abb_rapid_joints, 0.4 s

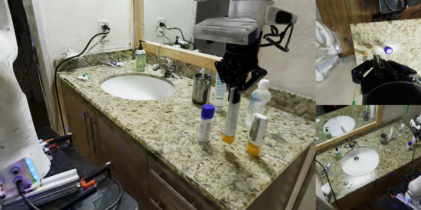R joints -25 6 -19 -118 1 125 -33, 410 -393 165, 2 -2 -100, 20 98 -2, 9. Camera -89 -585 377, 67 60 -43, 68 -74 2
MoveAbsJ [-24.8,6.4,-18.9,-117.8,0.8,124.6,-32.8], vmax, fine, tool0;
g_MoveTo 9.5;

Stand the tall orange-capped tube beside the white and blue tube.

MoveAbsJ [-21.4,16.9,-13.8,-99.5,2.9,115.4,-39.2], vmax, fine, tool0;
g_MoveTo 0.0;
